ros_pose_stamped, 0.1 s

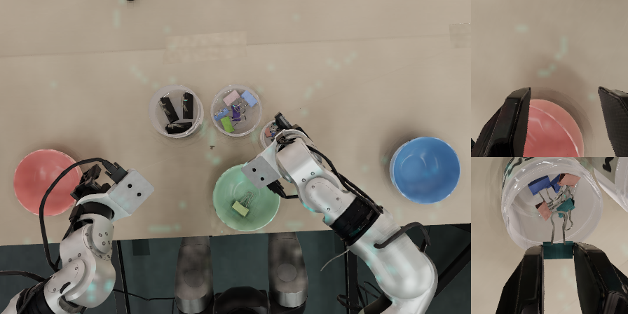R 362 -96 81, 24 -5 -97, 77 62 16, 18. L 295 227 111, 47 15 -87, -74 -48 -48, 44. Camera 338 -4 722, -2 1 -100, -3 -100 -1
right_pose: {position: {x: 0.3619, y: -0.0956, z: 0.0807}, orientation: {x: 0.437, y: 0.891, z: 0.030, w: 0.121}}
right_gripper: {position: 0.0175}
left_pose: {position: {x: 0.2947, y: 0.2274, z: 0.1113}, orientation: {x: -0.843, y: 0.474, z: -0.174, w: 0.184}}
left_gripper: {position: 0.0441}

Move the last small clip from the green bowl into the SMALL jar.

right_pose: {position: {x: 0.3620, y: -0.0959, z: 0.0806}, orientation: {x: 0.437, y: 0.891, z: 0.029, w: 0.122}}
right_gripper: {position: 0.0321}
left_pose: {position: {x: 0.2946, y: 0.2273, z: 0.1112}, orientation: {x: -0.843, y: 0.474, z: -0.175, w: 0.184}}
left_gripper: {position: 0.0449}
